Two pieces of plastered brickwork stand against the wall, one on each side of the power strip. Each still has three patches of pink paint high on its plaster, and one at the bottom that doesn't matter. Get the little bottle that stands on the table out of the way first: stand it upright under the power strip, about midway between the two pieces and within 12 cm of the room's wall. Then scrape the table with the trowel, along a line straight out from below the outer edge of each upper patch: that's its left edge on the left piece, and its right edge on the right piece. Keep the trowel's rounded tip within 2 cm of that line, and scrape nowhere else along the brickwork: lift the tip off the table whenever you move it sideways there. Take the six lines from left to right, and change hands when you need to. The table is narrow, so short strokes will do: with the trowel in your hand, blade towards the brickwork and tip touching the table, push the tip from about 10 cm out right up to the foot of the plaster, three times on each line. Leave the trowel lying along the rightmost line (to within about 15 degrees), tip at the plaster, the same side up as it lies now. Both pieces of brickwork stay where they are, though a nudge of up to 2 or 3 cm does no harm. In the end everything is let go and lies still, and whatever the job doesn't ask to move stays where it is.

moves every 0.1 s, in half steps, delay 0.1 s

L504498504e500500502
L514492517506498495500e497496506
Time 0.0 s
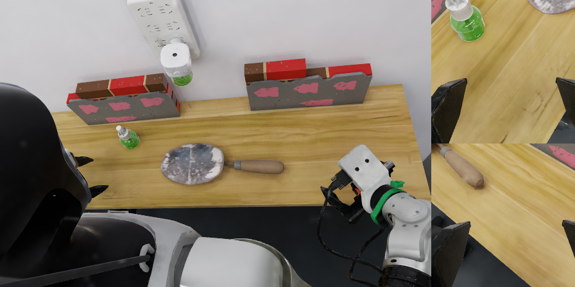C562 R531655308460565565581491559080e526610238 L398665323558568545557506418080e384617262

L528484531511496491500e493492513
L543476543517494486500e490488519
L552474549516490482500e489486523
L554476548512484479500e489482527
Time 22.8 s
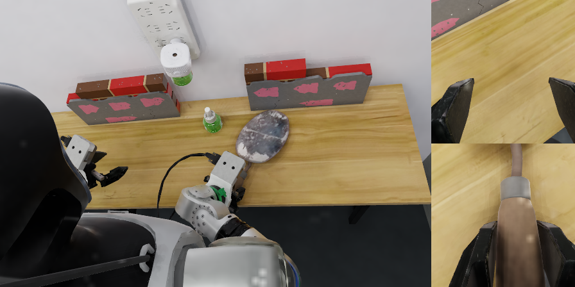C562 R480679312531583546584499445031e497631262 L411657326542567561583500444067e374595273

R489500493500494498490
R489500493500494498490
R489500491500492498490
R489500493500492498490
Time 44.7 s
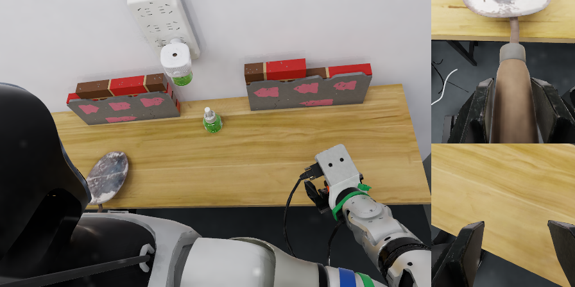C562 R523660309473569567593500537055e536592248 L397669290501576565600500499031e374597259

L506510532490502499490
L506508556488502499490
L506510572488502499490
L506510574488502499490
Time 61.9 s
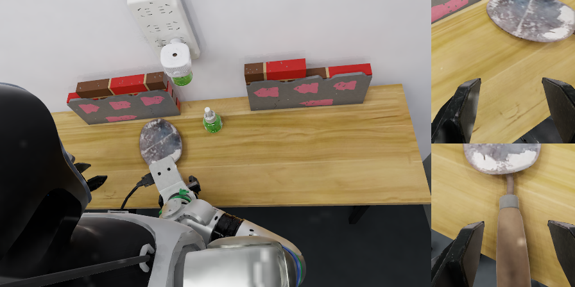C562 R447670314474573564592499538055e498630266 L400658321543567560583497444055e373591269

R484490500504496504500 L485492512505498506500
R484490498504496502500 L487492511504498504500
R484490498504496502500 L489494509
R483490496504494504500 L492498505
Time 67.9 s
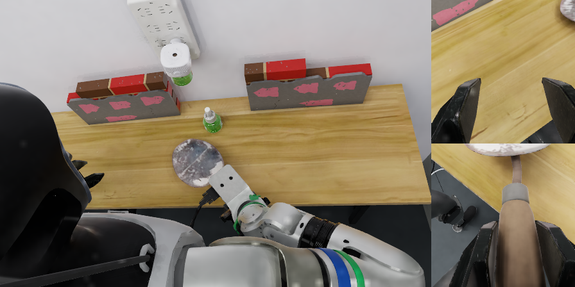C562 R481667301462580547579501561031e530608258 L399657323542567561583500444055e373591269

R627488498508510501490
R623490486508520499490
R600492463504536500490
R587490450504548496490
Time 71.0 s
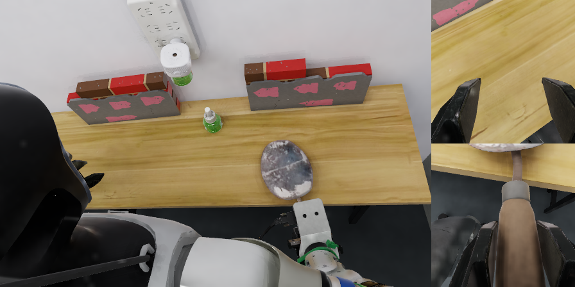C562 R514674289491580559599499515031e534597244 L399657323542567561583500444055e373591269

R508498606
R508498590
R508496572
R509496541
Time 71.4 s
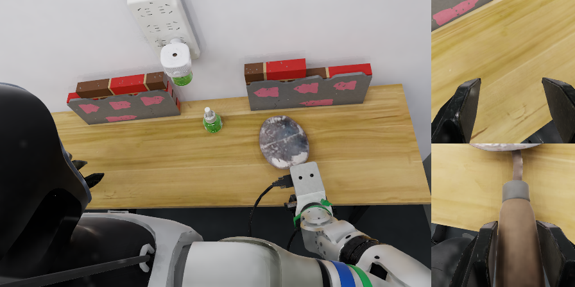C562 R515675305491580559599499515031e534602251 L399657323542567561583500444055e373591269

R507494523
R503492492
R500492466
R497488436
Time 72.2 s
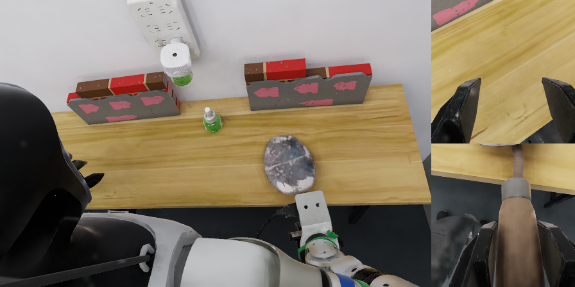C562 R515676288493583555599500513031e534598244 L399657323542567561583500444055e373591269

R493484473510498503490
R495488511508498503490
R498490538508500501490
R502494572
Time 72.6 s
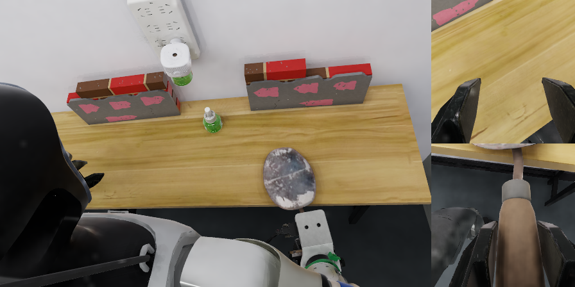C562 R514675283492582557599500514031e533596242 L399657323542567561583500444055e373591269

R504494592
R504496604
R504496608
R506498592
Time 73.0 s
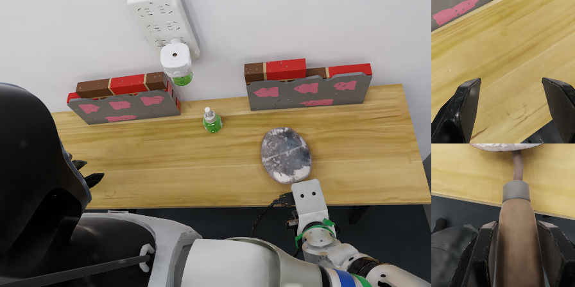C562 R514674298492580559599499515031e534600248 L399657323542567561583500444055e373591269

R508496572
R509496541
R507494523
R503492490
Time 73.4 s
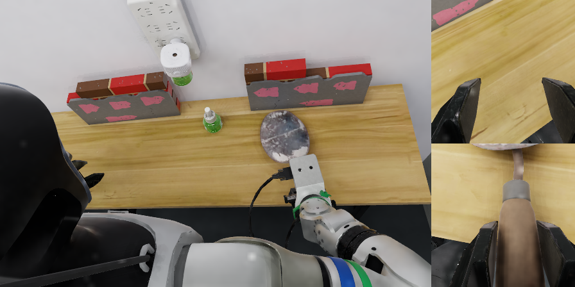C562 R515675308492581558599500515031e533603253 L399657323542567561583500444055e373591269

R500492466
R497488438
R494484426508500501490
R492484426508498501490
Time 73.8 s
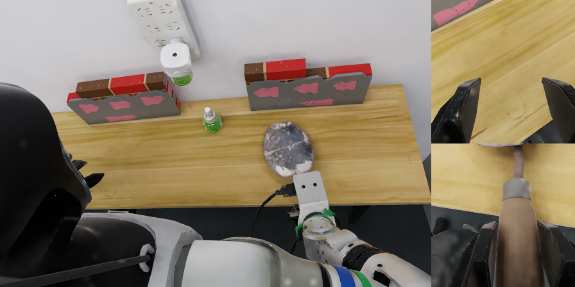C562 R516676294493583555599500513031e534600247 L399657323542567561583500444055e373591269

R489482435510498503490
R489484457512498503490
R491484475512500503490
R495488513510500501490
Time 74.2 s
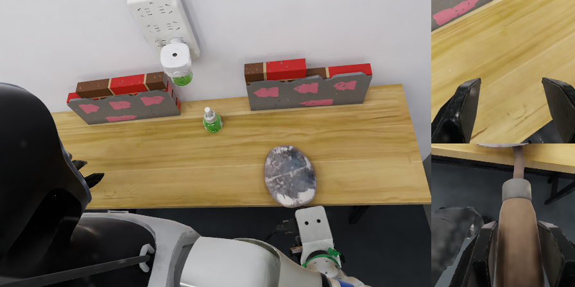C562 R514675282492582556599500514031e534597242 L399657323542567561583500444055e373591269

R498490538508500501490
R500494572
R502494592
R504496608
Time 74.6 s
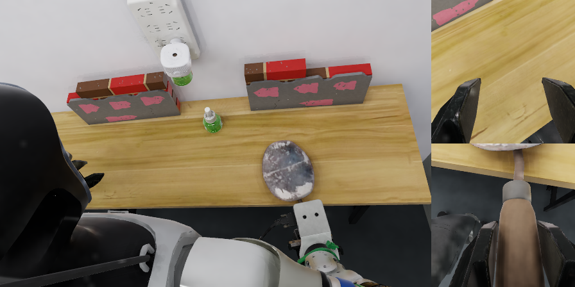C562 R515674291492581559599499515031e534598245 L399657323542567561583500444055e373591269

R506496606
R508498590
R510496573
R507496545
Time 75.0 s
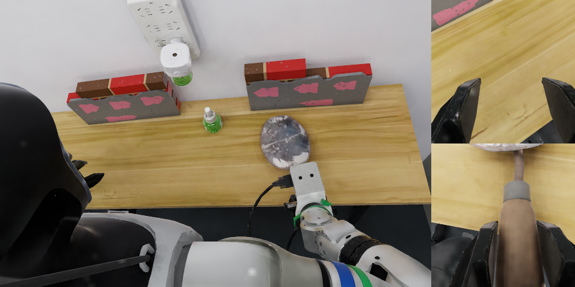C562 R515675305492581559599499515031e534602251 L399657323542567561583500444055e373591269

R507496525
R504492516
R504492514
R502490514
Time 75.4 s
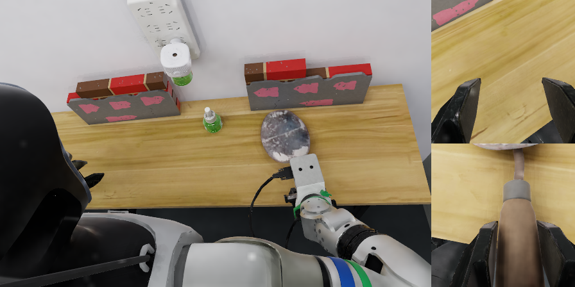C562 R515675308491581558599500515031e533604254 L399657323542567561583500444055e373591269

R502490516
R502490516
R502492514
R501492510
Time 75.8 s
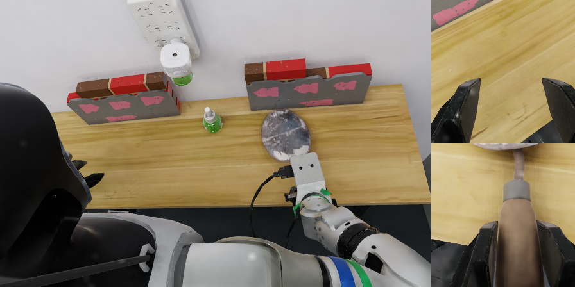C562 R515675308492581557599500514031e533603254 L399657323542567561583500444055e373591269

R501494508
R499494508
R501494508
R501496506
R501496506
R501496506
R501496506
R501496506
R501496506
R500496504
R500496504
R500498504
R500498504
R500498504
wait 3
R501486494500498500490
R503472488500494500490
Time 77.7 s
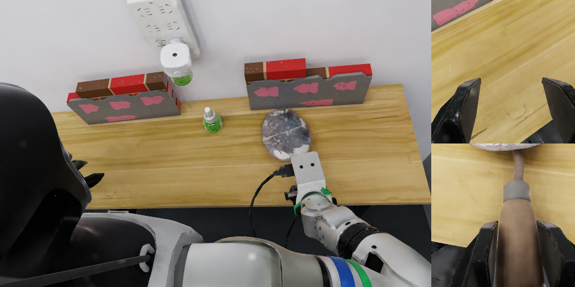C562 R515674309491581558599500514031e533602253 L399657323542567561583500444055e373591269

R500458460
R492460428
R492468396492504503490
R494470394494508505490
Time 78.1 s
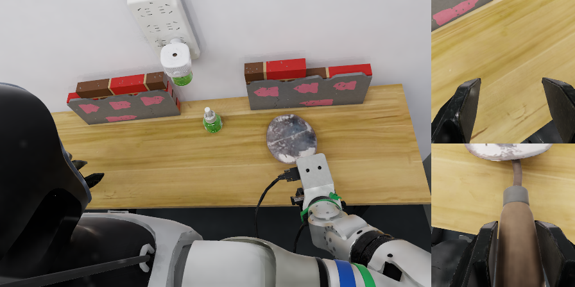C562 R518665301493580560599498514031e536593250 L399657323542567561583500444055e373591269

R511482402498518504490
R520492409498520504490
R524510429498522504490
R529526438492520501490
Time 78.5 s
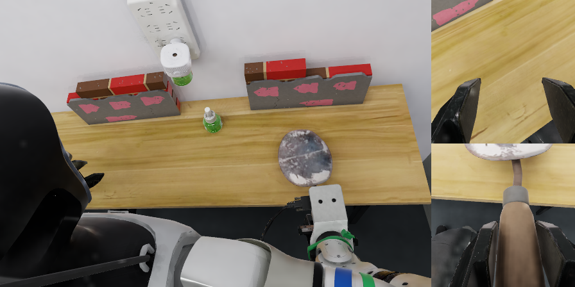C562 R521662289499578562600499503031e536586245 L399657323542567561583500444055e373591269

R521542453490516501490
R513554454488510501490
R503560457484504502490
R498562460484498500490
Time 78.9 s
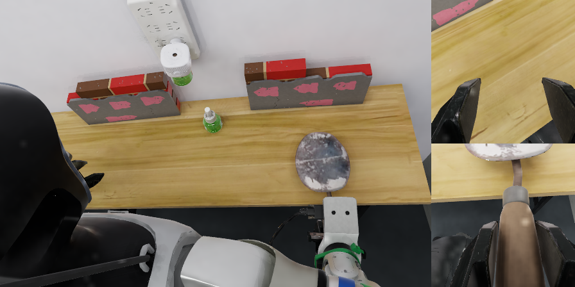C562 R525666287506576565600500491031e535589242 L399657323542567561583500444055e373591269

R494552460482494500490
R494544460484494500490
R495532472484494500490
R492526487484496502490
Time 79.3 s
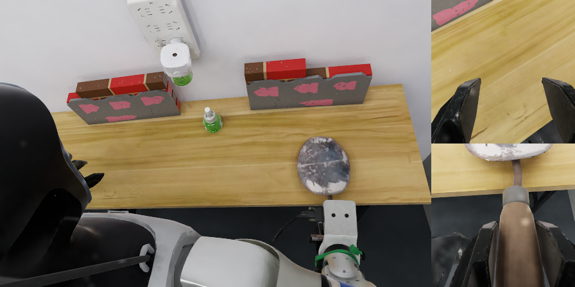C562 R526671288506576565600499492031e534594241 L399657323542567561583500444055e373591269

R494524517482496502490
R496524541482498502490
R498524555482498502490
R500526556482500502490
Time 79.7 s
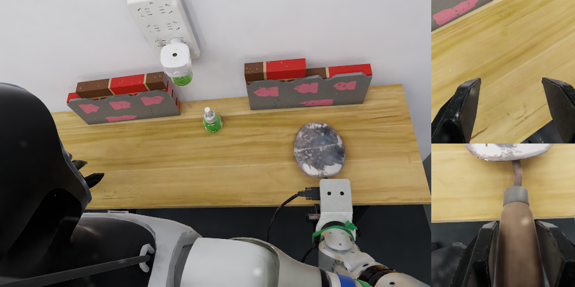C562 R526671299505576565600499494031e534597246 L399657323542567561583500444055e373591269

R502526536482500502490
R502526518482500502490
R502522496486500502490
R500514496492500501490
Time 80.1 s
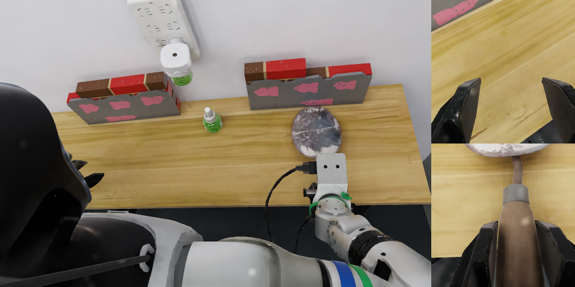C562 R526673308504579561600500493031e534601251 L399657323542567561583500444055e373591269

R497508472
R497508452
R495508416494496499490
R488514389490494499490
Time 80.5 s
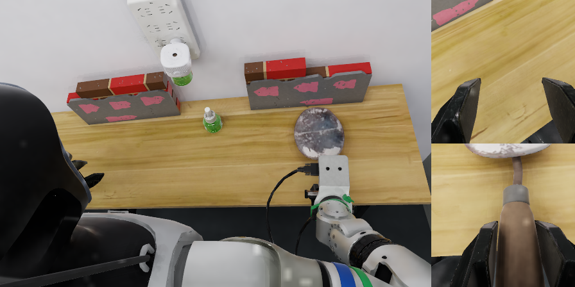C562 R527672304505578562600500491031e534599249 L399657323542567561583500444055e373591269

R485512381490494501490
R481512383492494503490
R483514403490494503490
R483514423490494501490
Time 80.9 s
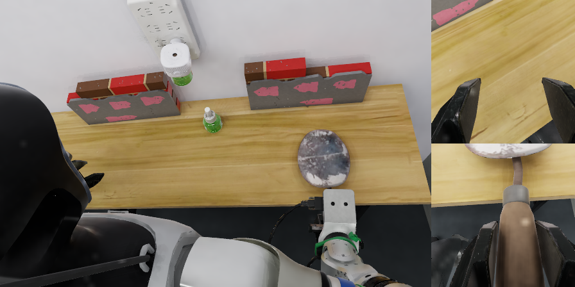C562 R527672290506578563600499491031e534596243 L399657323542567561583500444055e373591269

R486514461490496501490
R489516487488496501490
R492520521486496504490
R493522543484498504490
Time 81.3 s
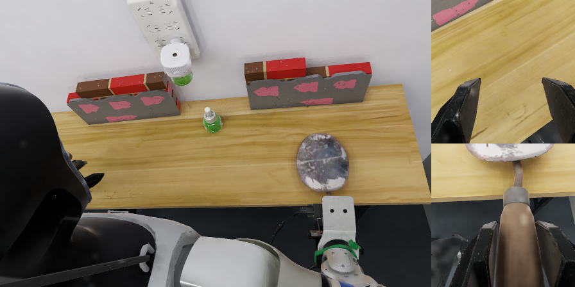C562 R526671292505575566600499493031e534596243 L399657323542567561583500444055e373591269

R498524555482500502490
R500526556480500502490
R502528536480500502490
R504530514480500500490
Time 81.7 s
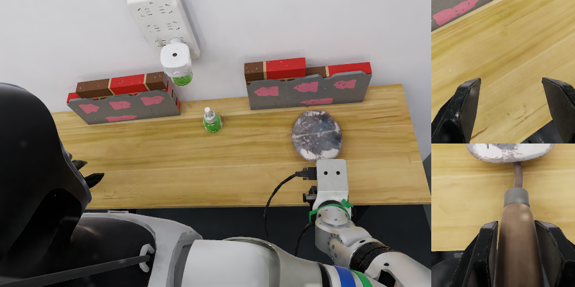C562 R526670307505576565600500493031e534600249 L399657323542567561583500444055e373591269

R503528490482498500490
R501516490490498501490
R496510468
R494508448
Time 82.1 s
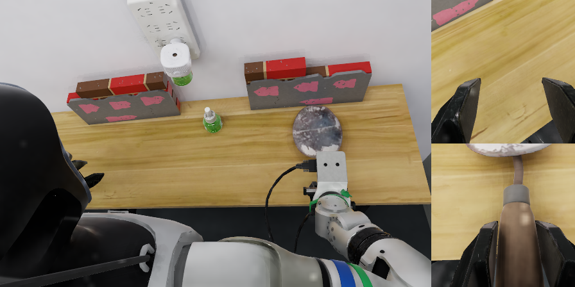C562 R526673309504579561600500493031e534601251 L399657323542567561583500444055e373591269

R492510412494498499490
R488514389490494499490
R485512383492494501490
R483514385490494503490
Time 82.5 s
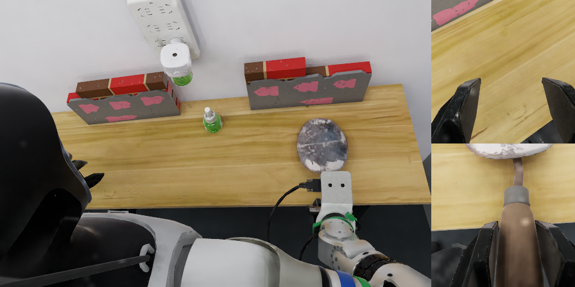C562 R527672297506578562600499491031e534598246 L399657323542567561583500444055e373591269

R481514405492494503490
R485512423490494501490
R486514461490496501490e502494502
R489516487488496501490
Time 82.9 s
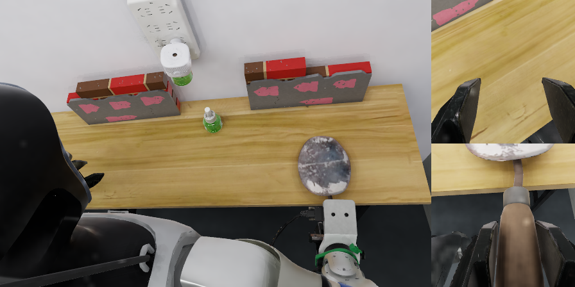C562 R526671287506577564600499492031e534595241 L399657323542567561583500444055e373591269

R490520521484498504490
R496524535482500504490
R499528548480498502490
R502528554480498502490
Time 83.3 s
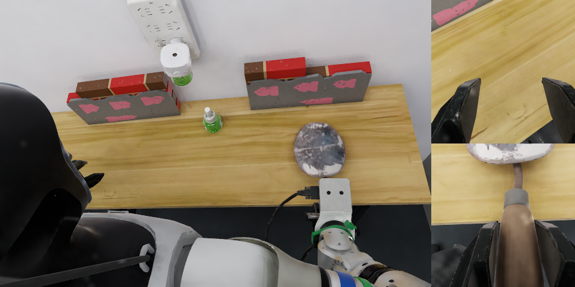C562 R526670299505575566600499493031e534597247 L399657323542567561583500444055e373591269

R504530534478498500490
R502530514480500500490
R501530488482500500490
R501518488488498501490
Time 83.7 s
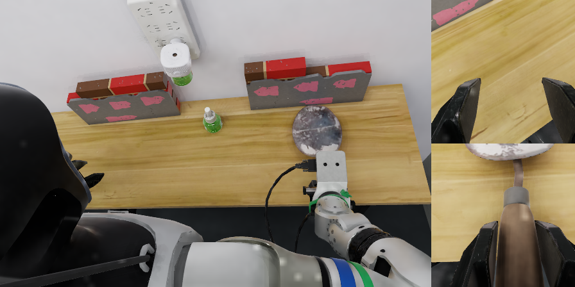C562 R526672309504578562600500493031e534600253 L399657323542567561583500444055e373591269

R499510490494498501490
R499510490494498501490
R499510490
R499508490
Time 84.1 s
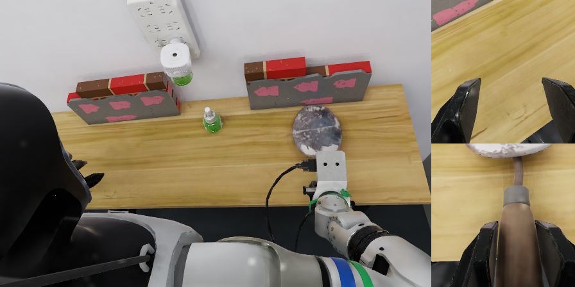C562 R526673309504579561600500493031e534601253 L399657323542567561583500444055e373591269

R497508490
R497508490
R497508490
R499508490
R497508490
R499508490
R499506490
R499506492
R499506492
R499506492
R499504492
R499504494
R499504494
R499504494
R499504494
R499504494
R500502496
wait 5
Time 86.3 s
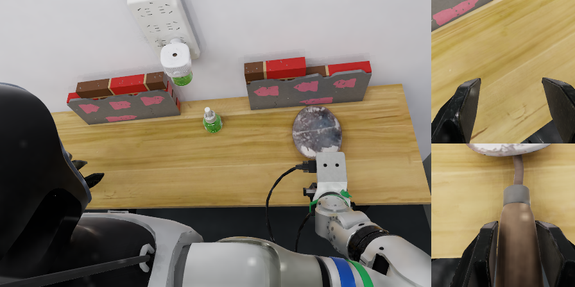C562 R526674308504580559600500493031e534600253 L399657323542567561583500444055e373591269

R506478499500496500490
R512454497500494500490
R507440475
R498434460506498503490
R502442443511500505490
